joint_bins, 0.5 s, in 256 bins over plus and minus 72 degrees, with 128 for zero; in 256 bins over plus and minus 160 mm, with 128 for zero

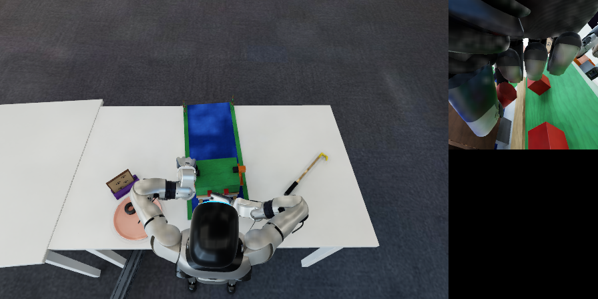R joints -66 -56 114 -31 -76 24 1, 222 -7 68, 56 1 -83, 3 -100 0, 18, tips -10 -82 123, -12 -113 123, -1 -83 78, 13 -85 73, 29 -88 66. L joints -71 50 -87 -27 53 92 -80, 308 110 140, -3 -18 -98, 98 18 -6, 27, tips 21 70 134, 19 110 132, 19 80 82, 32 83 74, 44 86 63. Camera -161 -29 1119, 51 1 -86, 5 -100 2

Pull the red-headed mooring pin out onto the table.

128 128 128 128 128 128 128 0 128 128 128 128 128 128 128 128 128 128 128 128 128 128 128 128 139 137 123 123 118 126 94 128 128 128 128 128 128 128 128 128 128 128 128 128 128 128
